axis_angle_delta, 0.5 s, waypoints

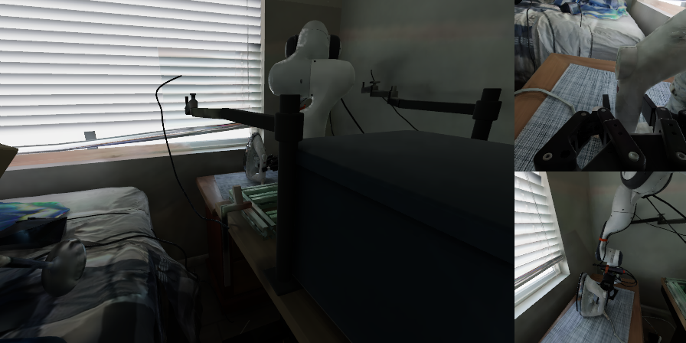R 406 -31 86, 5 95 -30, 99 -1 14, 42. Camera -696 491 468, 87 -39 -31, -41 -91 0

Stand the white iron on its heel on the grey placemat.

position: -0.3 -4.4 1.4; rotation: -0.55 0.27 -0.79 0.3; gripper: 4.2
